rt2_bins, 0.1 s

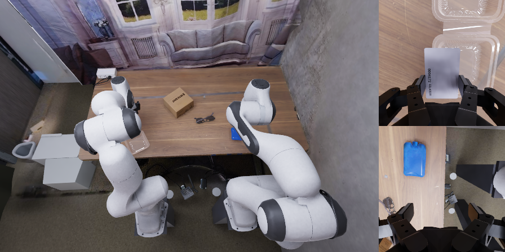R 323 -250 300, -5 2 -100, -100 -1 5, 85. L 557 379 107, -1 3 -100, -44 90 3, 50. Camera -166 43 1245, 48 -2 -88, -6 -100 0

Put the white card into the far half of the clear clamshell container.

0 128 128 128 128 128 128 0 127 133 126 128 128 128 226
